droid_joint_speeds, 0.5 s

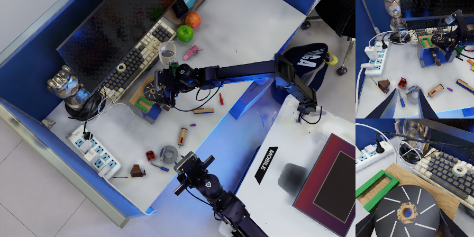R joints 27 127 104 -5 -4 -3, 570 -3 155, 73 46 -50, 53 -85 -1, 76. L joints -18 57 56 -24 -1 1, 336 208 291, 86 -26 -45, -29 -96 0, 26. Camera 269 337 1332, 14 -23 -96, -86 -50 0

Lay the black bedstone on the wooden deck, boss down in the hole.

[0.00, 0.01, 0.00, -0.03, -0.01, -0.01, 0.29, 0.00, 0.00, 0.00, 0.00, 0.00, 0.00, 0.70]
